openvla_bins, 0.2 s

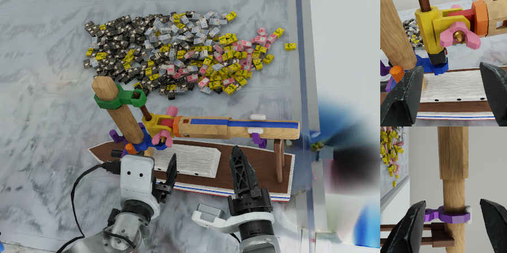R 82 51 629, -14 -87 47, -31 -42 -85, 52. L -58 55 690, 23 -69 69, 97 14 -18, 53. Camera 717, -21 -55 -81

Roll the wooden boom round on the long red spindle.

128 126 129 128 129 128 160 128 128 130 123 131 119 166
